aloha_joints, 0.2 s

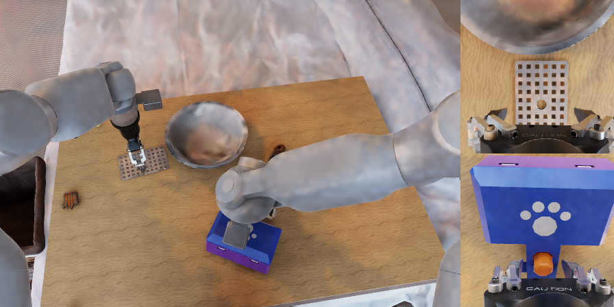R joints -129 -73 79 110 0 -23 -55, 449 -68 153, 34 -13 -93, 36 93 0, 56. L joints 136 75 -53 -55 -75 23 49, 620 243 105, 1 1 -100, -96 -30 -1, 94. Camera 86 -6 977, 53 0 -85, 0 -100 0
[2.375, 1.304, -0.924, -0.962, -1.316, 0.397, 0.854, 0.94, -2.253, -1.281, 1.379, 1.920, 0.006, -0.401, -0.968, 0.56]

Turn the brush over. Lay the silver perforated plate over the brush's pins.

[2.399, 1.307, -0.928, -0.949, -1.319, 0.393, 0.844, 0.93, -2.287, -1.274, 1.381, 1.903, -0.016, -0.397, -0.969, 0.56]
